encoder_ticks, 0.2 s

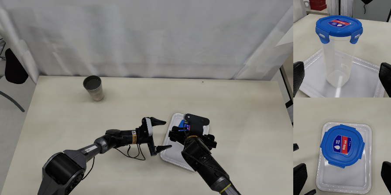R joints 33 78 -64 -30 61 58, 310 -206 242, 52 -14 -84, -25 -97 1, 99. L joints -34 122 -68 64 -49 -39, 336 -118 152, 18 -94 -28, -98 -19 1, 99. Camera 64 -37 992, 47 0 -88, 1 -100 1
2421,2932,1320,1711,2744,2704,99,1657,3431,1272,2776,1486,1602,99

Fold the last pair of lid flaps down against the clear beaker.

2421,2932,1320,1710,2744,2704,99,1664,3415,1282,2796,1495,1585,99
